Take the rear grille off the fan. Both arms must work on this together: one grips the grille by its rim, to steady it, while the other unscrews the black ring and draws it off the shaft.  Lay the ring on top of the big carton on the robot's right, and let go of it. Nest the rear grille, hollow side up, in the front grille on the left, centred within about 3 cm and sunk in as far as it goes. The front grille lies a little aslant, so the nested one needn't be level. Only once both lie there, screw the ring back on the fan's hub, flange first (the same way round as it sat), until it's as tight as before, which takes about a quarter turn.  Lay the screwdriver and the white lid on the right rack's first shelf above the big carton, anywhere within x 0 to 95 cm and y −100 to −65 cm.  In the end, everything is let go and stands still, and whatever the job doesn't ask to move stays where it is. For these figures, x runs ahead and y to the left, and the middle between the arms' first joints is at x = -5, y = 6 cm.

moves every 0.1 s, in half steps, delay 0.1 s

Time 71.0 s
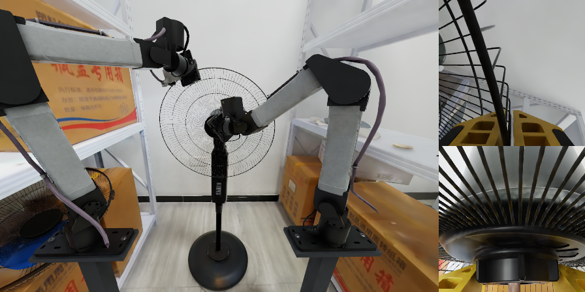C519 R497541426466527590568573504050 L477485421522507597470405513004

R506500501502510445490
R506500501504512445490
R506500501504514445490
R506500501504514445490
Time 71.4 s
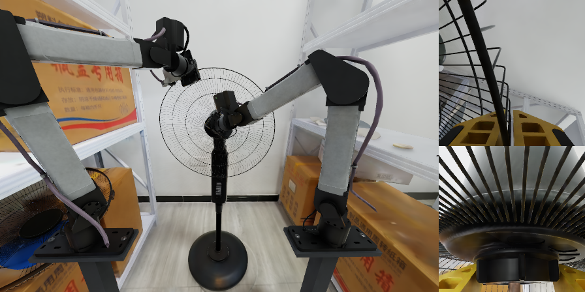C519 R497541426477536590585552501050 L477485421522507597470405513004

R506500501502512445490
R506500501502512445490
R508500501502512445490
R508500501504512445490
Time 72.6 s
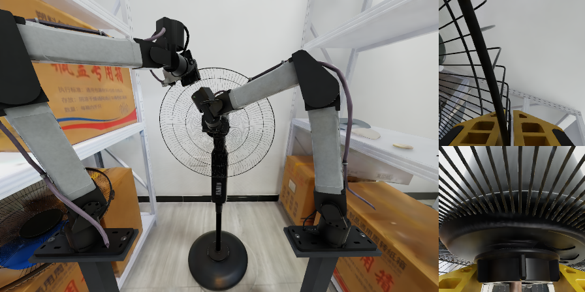C519 R497541426506543590600501493050 L477485421522507597470406513004

R505502489503504492490
R504504483503504492490
R503504477501504494490
R505504473501504494490
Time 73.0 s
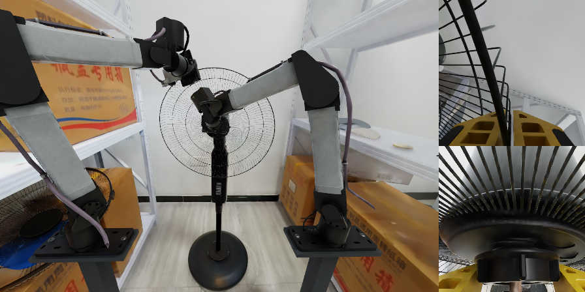C519 R497541425507542590600499493050 L477485421522507597470406513004

R505504475
R503504475
R505506471
R504506467
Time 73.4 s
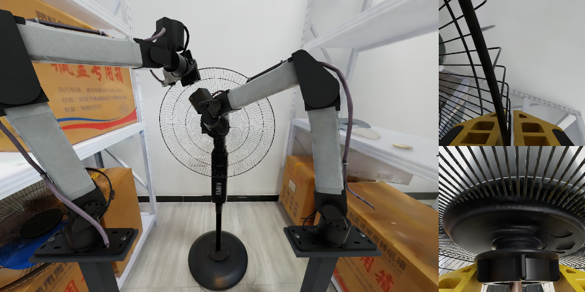C519 R497541423508542590600497492050 L477485421522507597470406513004

R502506468
R505504473
R506502479
R508498483
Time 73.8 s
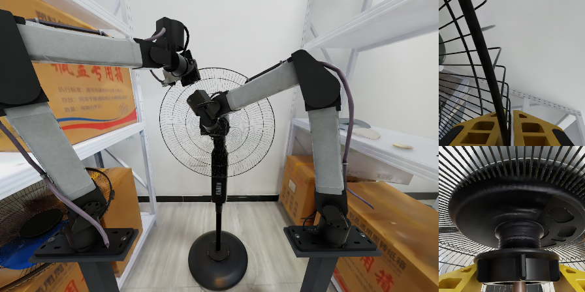C519 R496542421509542590600497492050 L477485421522507597470406513004

R508498483
R508498483
R508498483
R509492487
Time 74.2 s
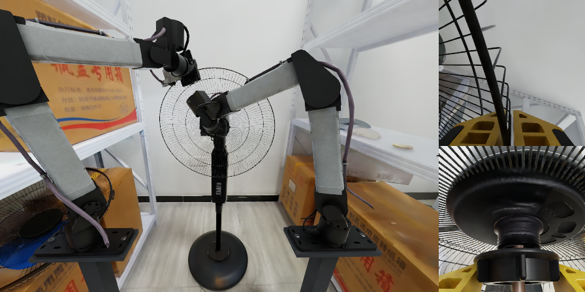C519 R496544420509543590600496492050 L477485421522507597470406514004

R507486493
R506486497
R504494498
hold
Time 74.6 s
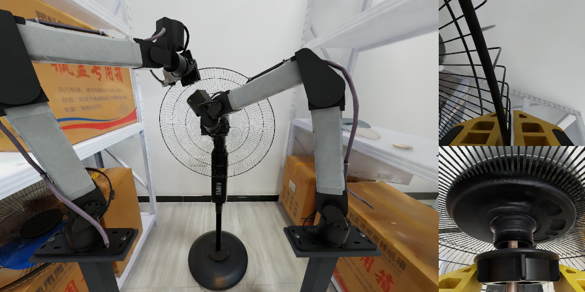C519 R497542419509541591600498491050 L477485421522507597470406514004

R500504498
hold
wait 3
R497506472502496514490
R494510444503494528490
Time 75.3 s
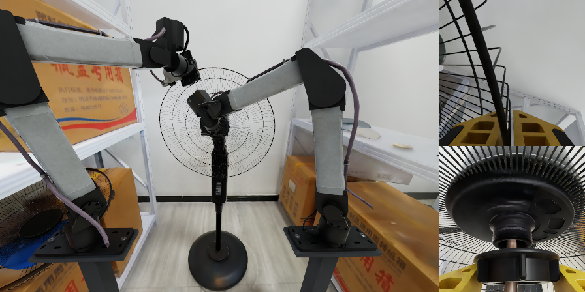C519 R498542418509541591600498491050 L477485421522507597470406514004

R496522432500492534490
R501530436498492536490
R516554462490494521490
R524572483485494506490
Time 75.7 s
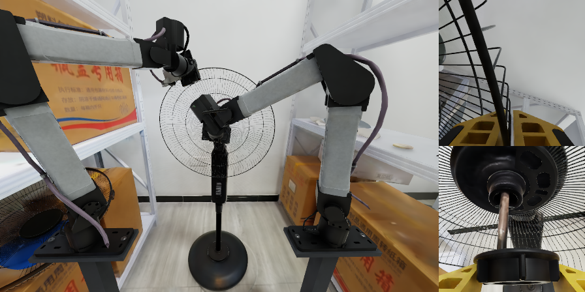C519 R499547407499541591599513495050 L477485421522507597470406514004

R530582497481492496490
R518560502484492498490
R527556507483494496490
R531558506485494494490
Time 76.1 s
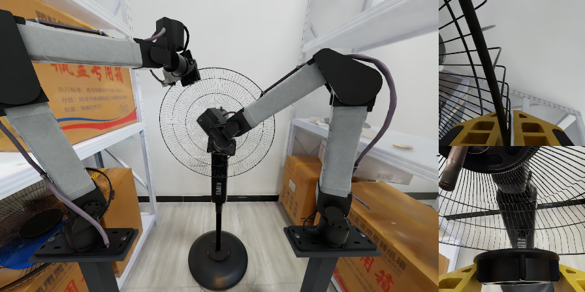C519 R504558405497549587599510497050 L477485421522507597470406514004

R541574505483492490490
R529558507485492490490
R529556505483492490490
R533560504483490490490
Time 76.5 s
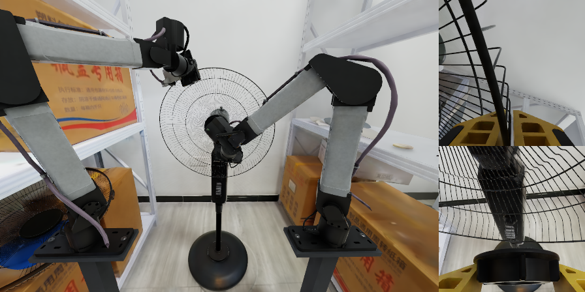C519 R510568405498555583600505498050 L477485421522507597470406514004

R545576503480490486490
R532558502485492490490
R530556501483490490490
R536564500481490488490
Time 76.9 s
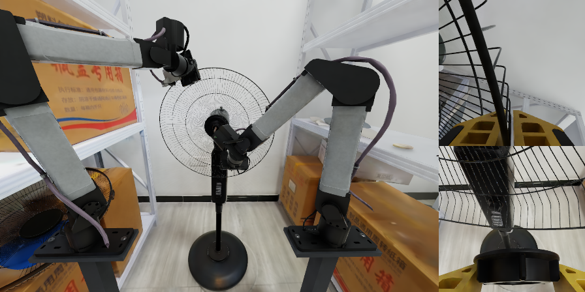C519 R516576404500561579600500500050 L477485421522507597470406514004

R550580498478490484490
R534564498482492488490
R536568494480490486490
R541574493476490485490
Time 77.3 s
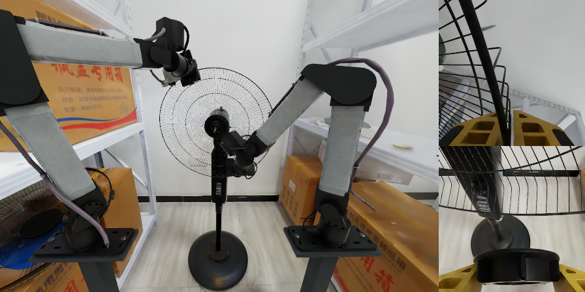C519 R523585403501567574600495503050 L477485421522507597470406514004

R555588492474490483490
R541572493478490486490
R541568489476488487490
R545570487476488487490
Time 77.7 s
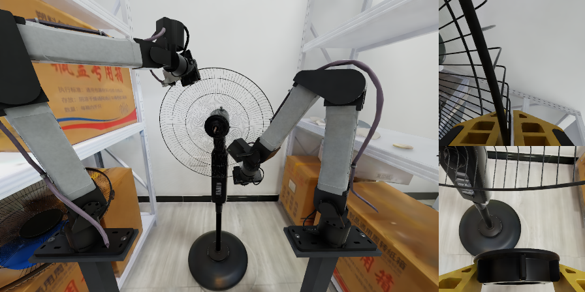C519 R531594402504574567599489506050 L477485421522507597470406514004

R556580483472488483490
R545568485476490487490
R545564485476488487490
R549564486474488487490
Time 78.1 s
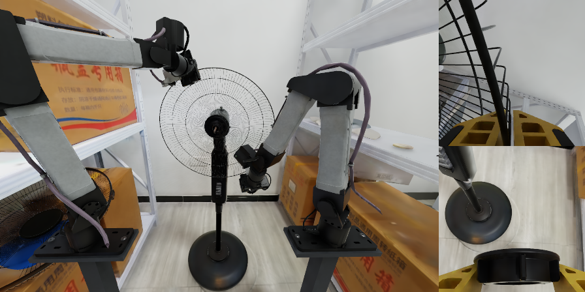C519 R539602400507579560598483510050 L477485421522507597470406514004

R564574480470488483490
R546560483477488489490
R547556485475486489490
R553558486473486489490
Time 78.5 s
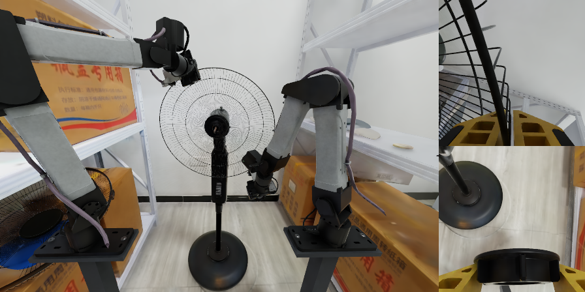C519 R547609398512584552597478514050 L477485421522507597470406514004

R568568482468488486490
R548556482475488489490
R549552486475484491490
R555550492473484491490
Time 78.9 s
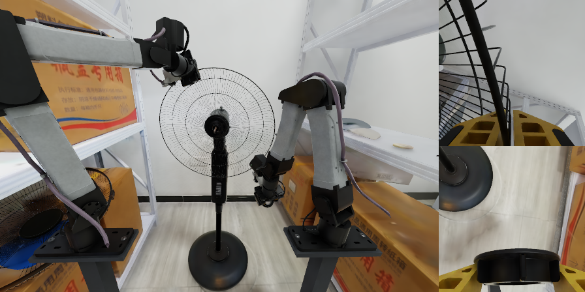C519 R557617397517589542594473519050 L477485421522507597470406514004

R574556491466484488490
R548544494473484493490
R546538511475482495490
R551534524475482495490
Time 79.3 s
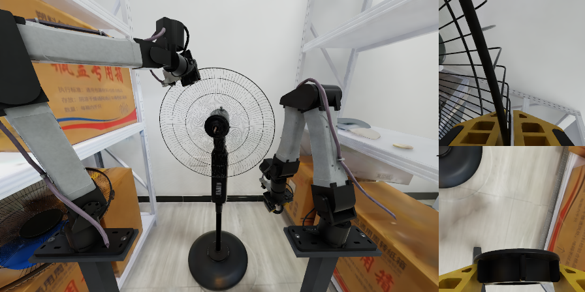C519 R568623395522593531592470525050 L477485421522507597470406514004

R570540528473482491490
R547532521479482494490
R547528523477480497490
R556526528475480497490
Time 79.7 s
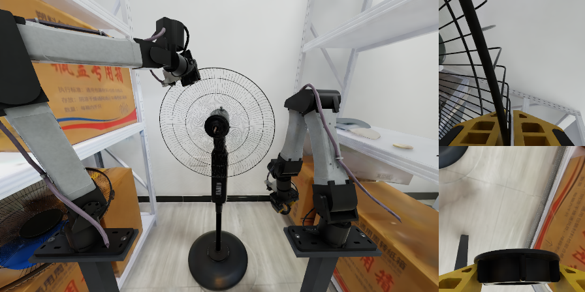C519 R578626398526595519588468534050 L477485421522507597470406514004

R573528538473480495490
R552524528482482498490
R554522528482480498490
R562520529477478497490
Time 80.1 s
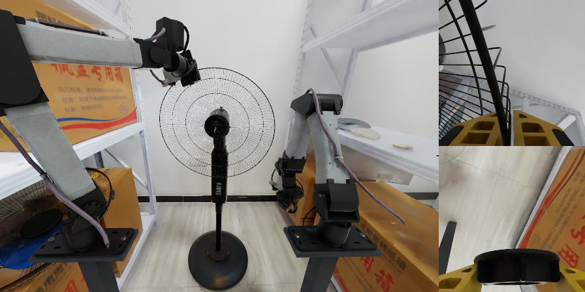C519 R588628402529595511585469543050 L477485421522507597470406514004

R579520539475478495490
R560516531483482496490
R560514529483480496490
R567516526479478496490
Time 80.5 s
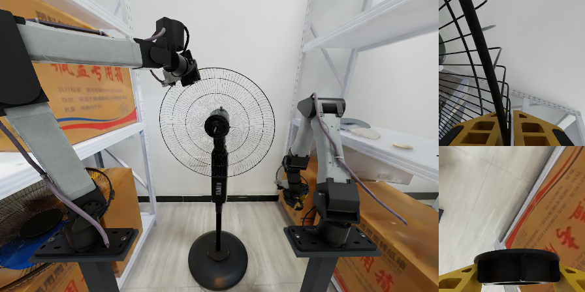C519 R598628408531595505581471551050 L477485421522507597470406514004

R584516532475478495490
R565516525481482496490
R565512525483480496490
R569512520480480498490
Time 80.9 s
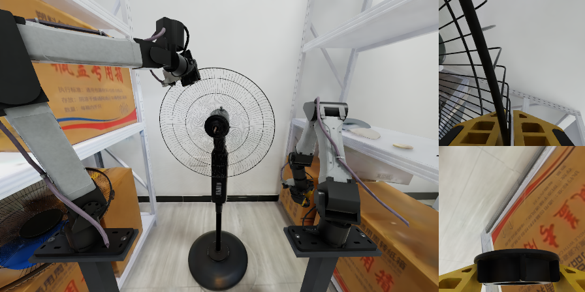C519 R609627413535594499576473560050 L477485421522507597470406514004

R587512524477480497490
R571514520484482498490
R569514518484480498490
R572514514480478498490
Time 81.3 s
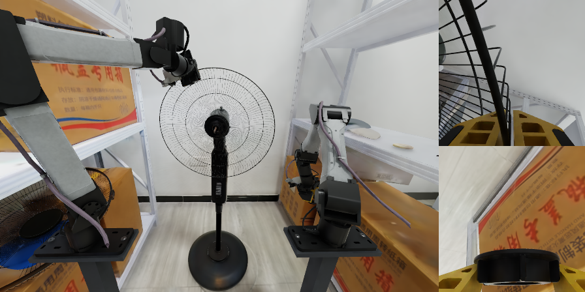C519 R620626417538592494570476567050 L477485421522507597470406514004

R587514518478478499490
R570514512484482498490
R572514512484480498490
R574514510480478500490
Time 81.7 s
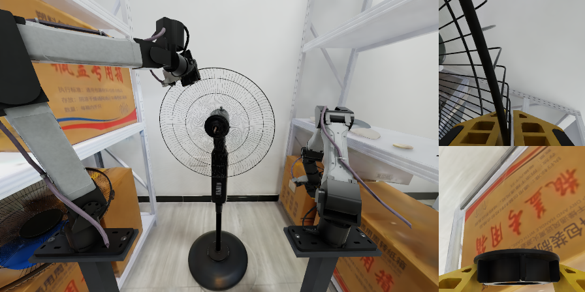C519 R630624420541591490565479573050 L477485421522507597470406514004

R590514512478476499490
R573516506484482500490
R573518504482480500490
R575518503480478500490
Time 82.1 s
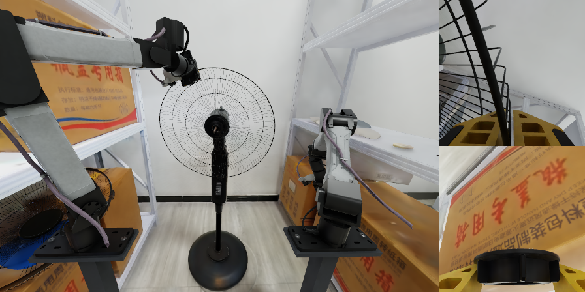C519 R642623423544589487557484581050 L477485421522507597470406514004

R589518506478476499490
R572520498482480500490
R576524495482480500490
R580528493480476500490
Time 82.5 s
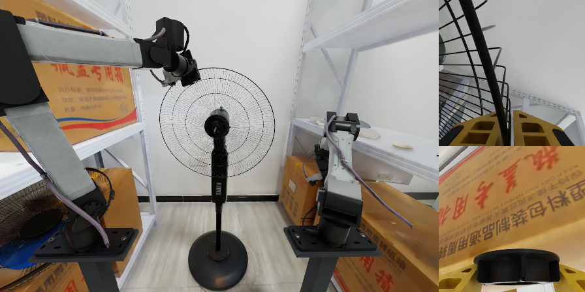C519 R654621425547587485549489586050 L477485421522507597470406514004

R592532493478474501490
R571532488480480502490
R569538486482482502490
R563542487482482502490
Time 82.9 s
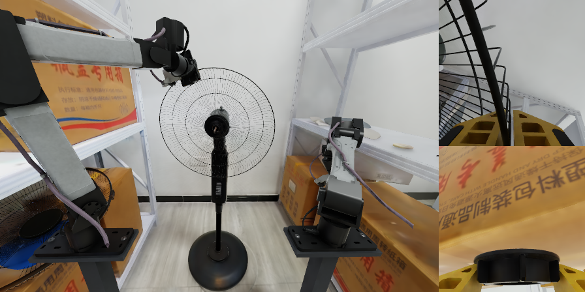C519 R666622425551585483541494591050 L477485421522507597470406514004

R565546486484482502490
R554544480484486504490
R544548477488490503490
R532548480491494505490
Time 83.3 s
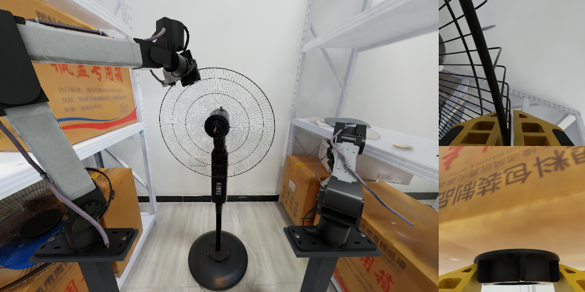C519 R674625425552583482535498594050 L477485421522507597470406514004

R526552481493496505490
R524550483495496505490
R522548481495498505490
R520546484
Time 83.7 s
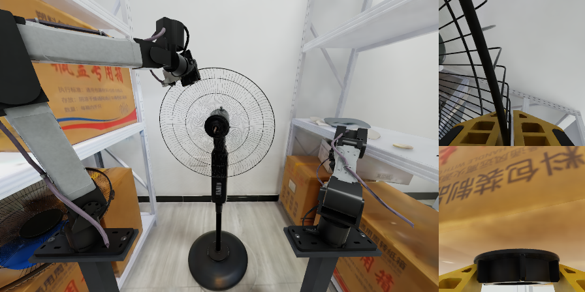C519 R676628424552583481533500594050 L477485421522507597470406514004

R518546486
R516548484
R515544486
R513540486
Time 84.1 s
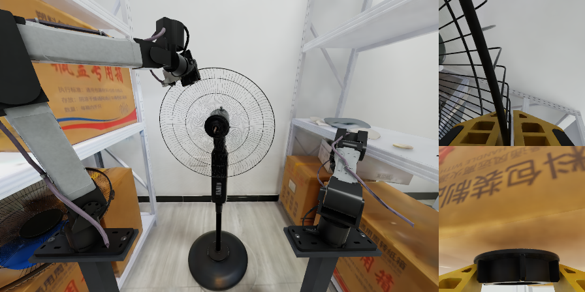C519 R677630424552583481533500594050 L477485421522507597470406514004

R513534486
R513532488
R513532486
R513532486
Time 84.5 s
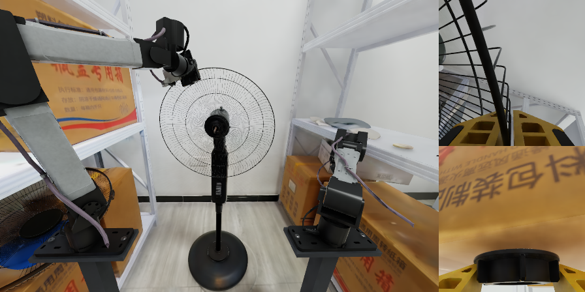C519 R677631424552583481533500594050 L477485421522507597470406514004

R508528485
R503518492
R500506502
R500504502
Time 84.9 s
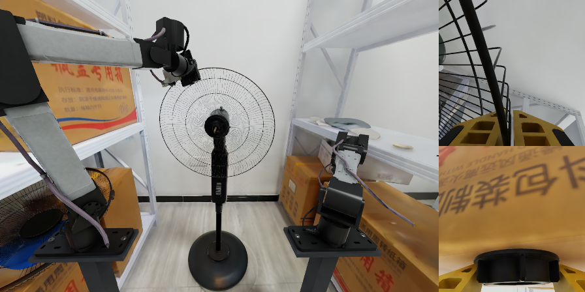C519 R678634422551583480533502594050 L477485421522507597470406514004

R500504502
R500502502502500502531
R500500500502500502531
R492482501502500502525
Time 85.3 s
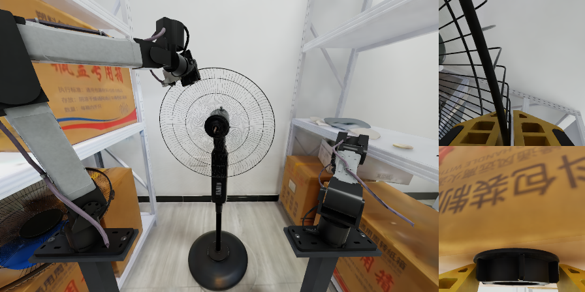C519 R679634422551584481533501594078 L477485421522507597470406514004

R484464504
R465454510
R451444516
R450438522
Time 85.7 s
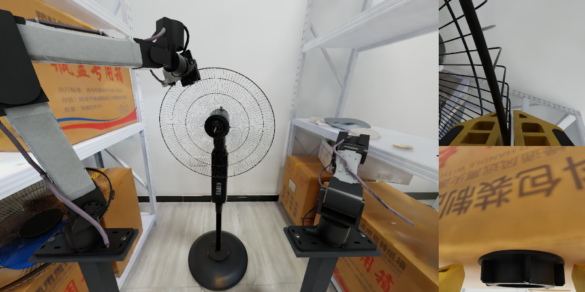C519 R677634420550584479534503594080 L477485421522507597470406514004

R459440529
R463438530505500495500
R469440524504500496500
R468442522504502496500
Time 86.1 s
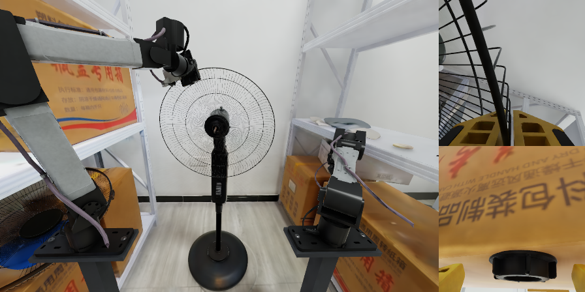C519 R672632422549585479533504594080 L477485421522507597470406514004

R471444524505502493500
R472444521505500493500
R474444521503500494500
R476442519503500494500
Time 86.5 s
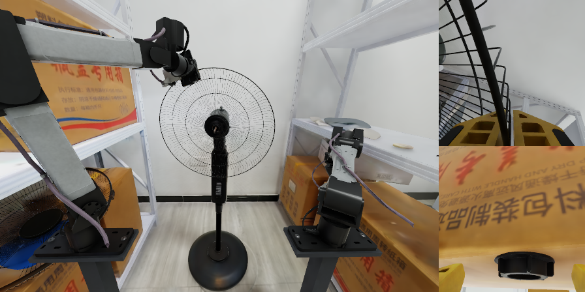C519 R668631424549585479533504594080 L477485421522507597470406514004

R478442521505502493500
R482442518505502493500
R486444516503500494500
R487448514503500494500
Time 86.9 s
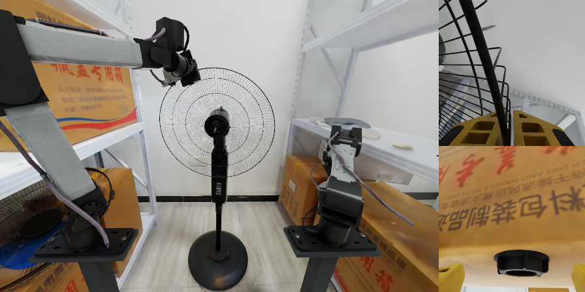C519 R667630425549585480533503594080 L477485421522507597470406514004

R489450513501500494500
R489452513501500494500
R490450515503500494500
R494454517505500493500
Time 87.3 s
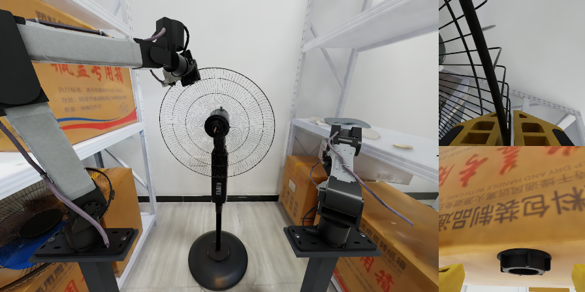C519 R666628425549585479533504594080 L477485421522507597470406514004

R499464510504500496500
R502482502
R499500494
R497508494
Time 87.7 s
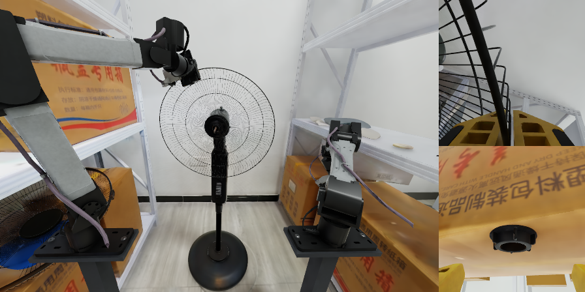C519 R666623427551584481533501594080 L477485421522507597470406514004

R500508496
R500508496
R500508496
R500508496
R500508496
R500508496
R500508496
R500508496
R500508496
R498506496
R498506496
R498506498
hold
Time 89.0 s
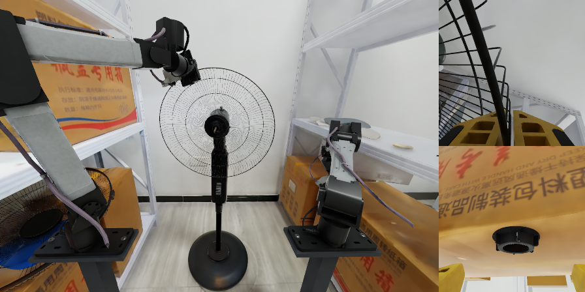C519 R665623427551584481533501594080 L477485421522507597470406514004

hold
L499500494
L499498488
L498498482
L497498476
L497498470
L498498466
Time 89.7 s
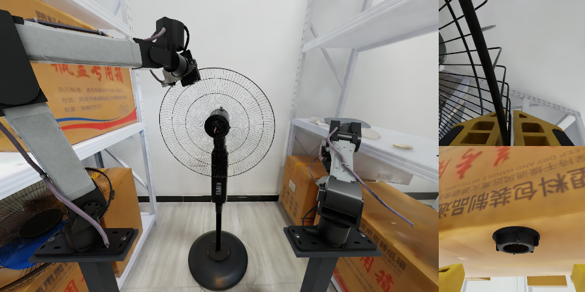C519 R665623427551584481533501594080 L477485420521507597470406513004

L499498470
L498496468
L498496464
L498496466
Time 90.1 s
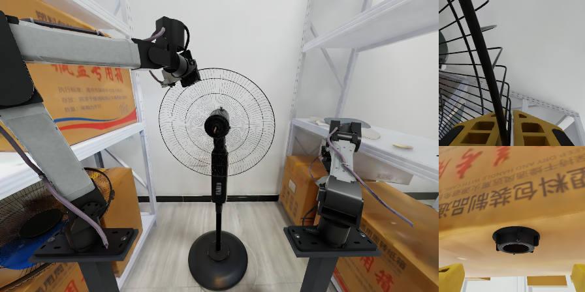C519 R665623427551584481533501594080 L477485418520506598469406512004

L498496462
L497496458
L499494460500508504497
L501494458501510506497
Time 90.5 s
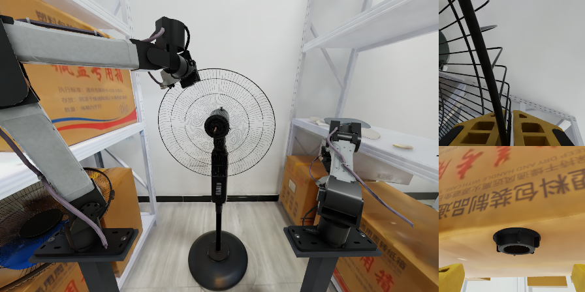C519 R665624426551584481533502594080 L476486416517506598467406512004

L500494452501510506497
L501494454501510506497
L500494450498510504497
L500494446498510504497
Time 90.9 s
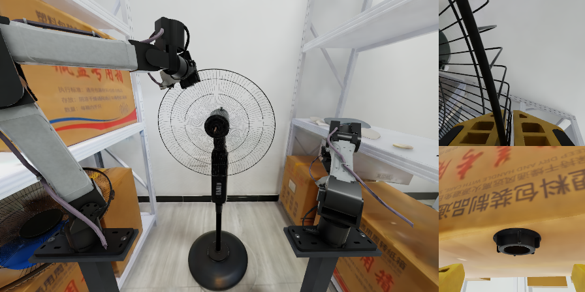C519 R665624426551584480533502594080 L476486415516506598467406511004

L500490448500510502497
L500500500500500500496
L500500500
hold
